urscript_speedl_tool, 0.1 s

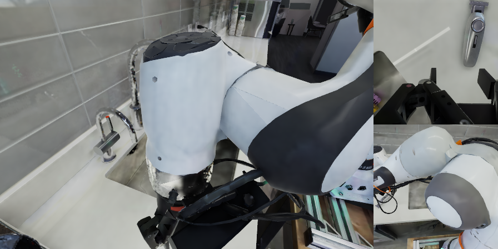R 5 382 154, 3 100 -6, -81 -1 -59, 58. Camera 688, 3 60 80, 100 -5 0

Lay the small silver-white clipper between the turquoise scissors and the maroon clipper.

speedl(in_tool([0.045, 0.058, 0.004, -0.01, -0.01, 0.06]), a=5)
rq_move(88)
